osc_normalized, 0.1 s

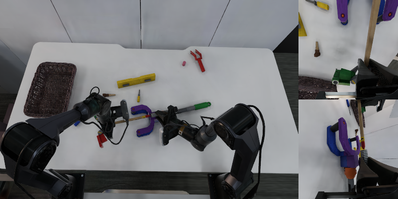R 284 -52 83, 61 68 -41, 50 8 86, 17. L 240 164 86, -1 0 -100, -97 -25 1, 20. Camera -9 15 903, 41 -3 -91, -1 -100 3

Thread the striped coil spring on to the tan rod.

[0.001, 0.006, -0.001, 0.000, 0.000, 0.000, 1.00, 0.000, 0.000, 0.000, 0.000, 0.000, 0.000, 1.00]
